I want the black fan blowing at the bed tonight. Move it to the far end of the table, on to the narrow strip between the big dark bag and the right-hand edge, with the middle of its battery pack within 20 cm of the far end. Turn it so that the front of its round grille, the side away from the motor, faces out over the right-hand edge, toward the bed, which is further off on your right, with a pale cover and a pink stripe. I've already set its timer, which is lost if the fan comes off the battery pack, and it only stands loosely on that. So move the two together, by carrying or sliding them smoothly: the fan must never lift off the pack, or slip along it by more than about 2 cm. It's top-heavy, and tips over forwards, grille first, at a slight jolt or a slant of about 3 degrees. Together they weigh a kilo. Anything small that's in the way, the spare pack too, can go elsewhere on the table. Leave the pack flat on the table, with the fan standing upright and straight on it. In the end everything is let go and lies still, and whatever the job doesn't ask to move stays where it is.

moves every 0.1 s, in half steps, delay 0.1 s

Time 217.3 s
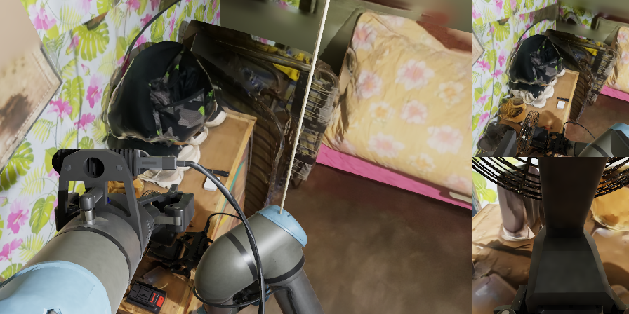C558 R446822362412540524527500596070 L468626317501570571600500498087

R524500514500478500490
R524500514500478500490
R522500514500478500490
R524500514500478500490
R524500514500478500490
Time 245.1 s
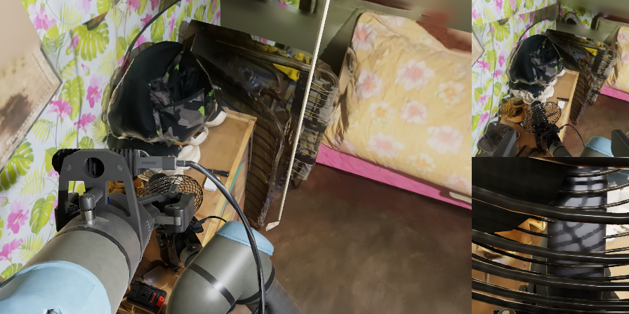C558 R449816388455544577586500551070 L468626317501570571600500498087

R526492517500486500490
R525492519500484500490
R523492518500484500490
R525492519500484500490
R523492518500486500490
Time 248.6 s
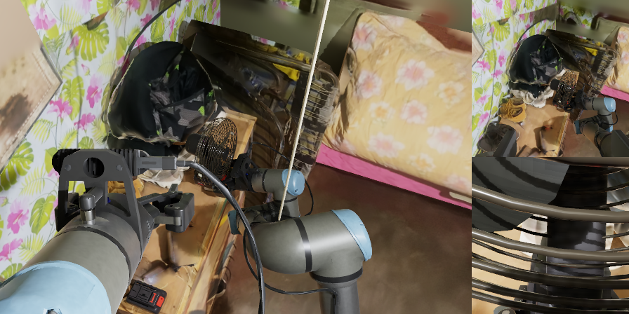C558 R480812426416545532536499593070 L468626317501570571600500498087

R512506524498490502490
R514504527498490500490
R512504526498492500490
R512504526500492500490
R510506526500492502490
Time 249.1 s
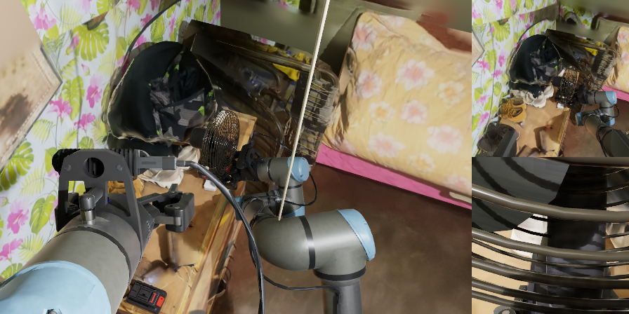C558 R482812431415544527530500595069 L468626317501570571600500498087

R510504526500490500490
R510504526498492500490
R512504526498492500490
R511506528498492502490
R511506528498492502490
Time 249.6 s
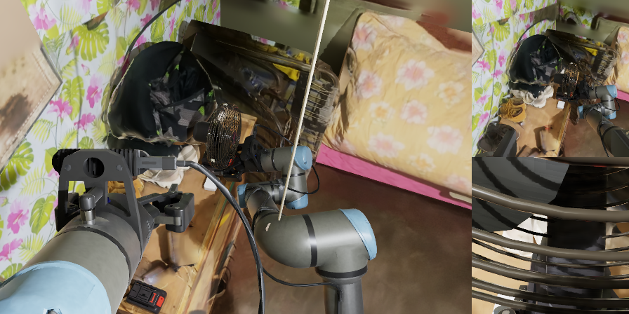C558 R485812438413545522524500597069 L468626317501570571600500498087

R509504528498492502490
R510504526500492500490
R509504528500492500490
R509506528500494500490
R507504528498494502490
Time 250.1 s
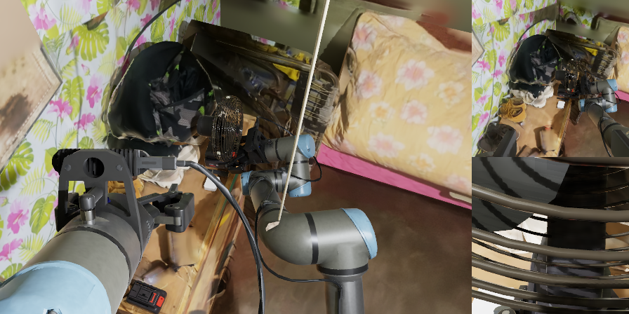C558 R487812445412545517519499598069 L468626317501570571600500498087

R508506526498494502490
R508508526498492502490
R510510526498494500490
R508512524
R507512519500496500490
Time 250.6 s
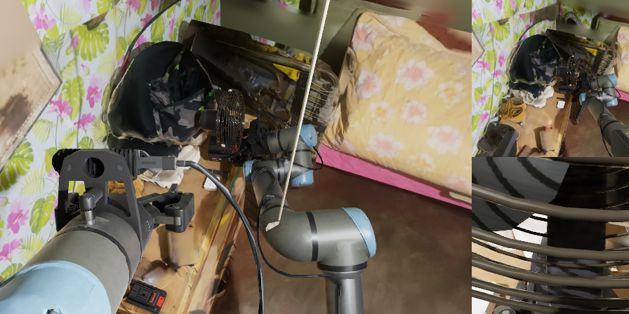C558 R490813451411545513514500599069 L468626317501570571600500498087

R505514517
R502510511
R503510509498498502490
R503512509
R502514511
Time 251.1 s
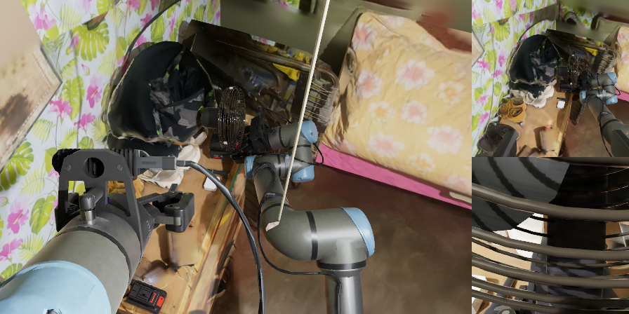C558 R491815454411545511512499599069 L468626317501570571600500498087

R501512506
R499512504
R500512502
R500514502498498500490
R500514500
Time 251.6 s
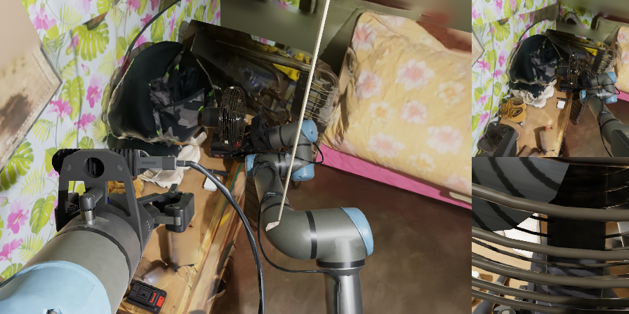C558 R491817455411545511512500599069 L468626317501570571600500498087

R500514500
R500514500
R500512500500500502490
R500510500
R498510498
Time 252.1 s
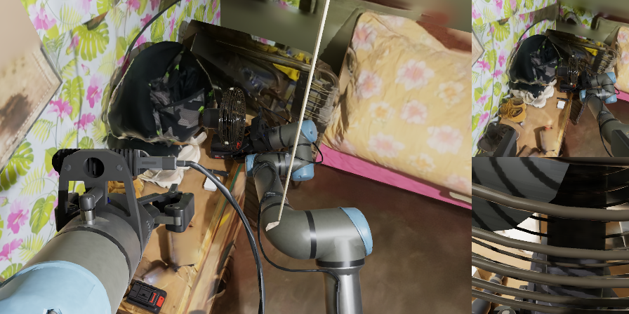C558 R491819456411545511512499599069 L468626317501570571600500498087

R498510498
R498508498
R498510498497500504490
R498510498
R498510498
